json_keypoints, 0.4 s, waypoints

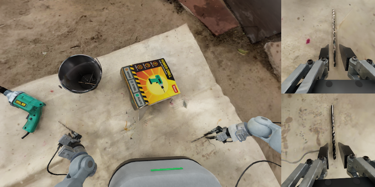R 153 -346 35, -26 43 -86, 91 41 -7, 21. L 204 531 28, 40 50 -77, 78 -62 0, 21. Camera 298 201 852, 18 -12 -98, -2 -99 12
{"right": {"points": [184.6, -398.5, 138.9, 134.3, -354.8, 36.9, 171.9, -338.0, 33.9]}, "left": {"points": [155.9, 470.1, 120.2, 219.6, 518.0, 28.2, 187.8, 543.2, 28.2]}}

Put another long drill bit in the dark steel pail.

{"right": {"points": [184.1, -396.8, 128.2, 134.3, -352.7, 26.2, 171.5, -336.1, 23.4]}, "left": {"points": [158.8, 470.7, 109.0, 222.4, 518.8, 17.1, 190.7, 543.8, 17.1]}}
